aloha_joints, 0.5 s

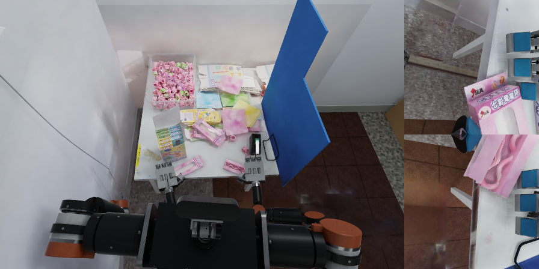R joints 125 -77 -9 84 -52 -84 -84, 418 -243 24, 1 -18 -98, -86 50 -10, 66, tips -101 -56 142, -118 -138 144, -89 -152 141, -63 -170 138. L joints -93 -100 -19 63 -93 90 -104, 370 191 22, 4 3 -100, 64 76 5, 55, tips -101 57 140, -114 138 143, -77 138 136, -47 148 130. Camera -85 13 1311, 50 2 -86, 6 -100 2
[-1.629, -1.751, -0.335, 1.098, -1.626, 1.565, -1.809, 0.38, -0.101, 0.057, 0.140, -0.114, 0.138, 0.143, -0.077, 0.138, 0.136, -0.047, 0.148, 0.130, 2.175, -1.339, -0.159, 1.469, -0.904, -1.458, -1.470, 0.46, -0.101, -0.056, 0.142, -0.118, -0.138, 0.144, -0.089, -0.152, 0.141, -0.063, -0.170, 0.138]

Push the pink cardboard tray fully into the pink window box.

[-1.629, -1.751, -0.335, 1.098, -1.626, 1.565, -1.809, 0.37, -0.101, 0.057, 0.140, -0.114, 0.139, 0.143, -0.077, 0.138, 0.136, -0.047, 0.148, 0.130, 2.184, -1.335, -0.156, 1.464, -0.898, -1.448, -1.466, 0.36, -0.101, -0.057, 0.141, -0.114, -0.132, 0.143, -0.081, -0.139, 0.137, -0.055, -0.157, 0.135]
